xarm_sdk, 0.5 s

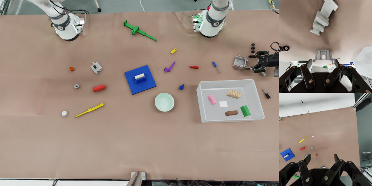R 535 -622 524, 1 -5 -100, -13 -99 5, 86. L 305 717 49, -30 -72 -63, 93 -38 0, 86. Camera 871 50 1022, -35 -4 -94, 0 100 -4
right.set_servo_cartesian([535.4, -622.4, 524.1, 177.3, -0.8, -7.7])
right.set_gripper_position(850)
left.set_servo_cartesian([305.0, 716.7, 49.0, -179.6, 50.7, 68.0])
left.set_gripper_position(850)

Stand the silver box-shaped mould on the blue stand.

left.set_servo_cartesian([303.5, 714.3, 50.8, -179.8, 50.2, 67.8])
